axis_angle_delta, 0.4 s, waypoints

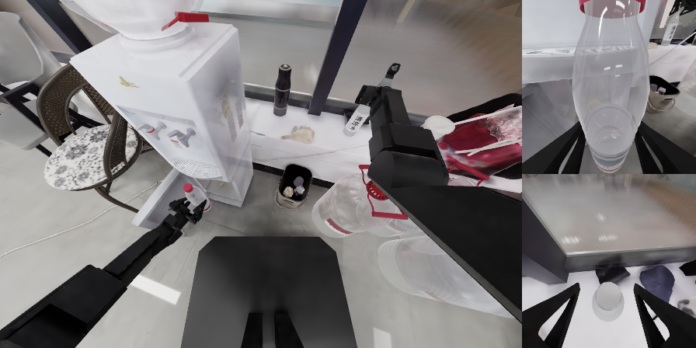R 818 -450 593, 79 -35 -51, -41 -91 1, 80. L 440 299 371, 87 -45 -18, -46 -89 1, 60. Base. Camera 218 24 979, 50 1 -87, 0 -100 0

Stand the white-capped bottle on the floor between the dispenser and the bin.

right position: 0.0 -0.1 0.0; gripper: 3.7
left position: 0.0 0.0 0.0; rotation: -0.76 -0.41 -0.51 0.1; gripper: 2.0
base: 0.0 0.0 0.0
